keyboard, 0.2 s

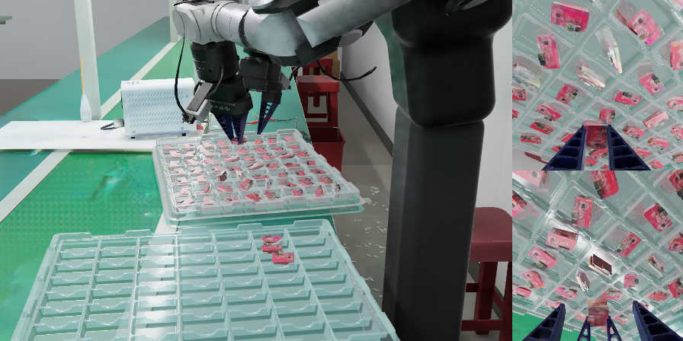R -17 353 1352, -16 97 -21, 79 0 -61, 58. L -46 367 1314, 15 97 21, -79 0 61, 19. Camera 464, 0 32 95, 100 0 0

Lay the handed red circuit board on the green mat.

R> a5 f4 s6 x28 L> x11
